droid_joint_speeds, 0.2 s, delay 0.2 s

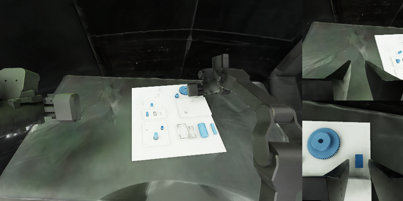R joints -1 138 118 -39 -5 -8, 588 -247 46, 51 7 -86, 15 -99 0, 28. L joints 1 70 73 -45 1 -1, 352 253 267, 75 0 -66, 2 -100 2, 21. Camera 153 -3 551, 59 2 -81, 2 -100 -1

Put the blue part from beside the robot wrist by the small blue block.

[0.01, 0.03, -0.01, 0.04, 0.00, 0.01, 0.68, 0.00, 0.00, 0.00, 0.00, 0.00, 0.00, 0.75]
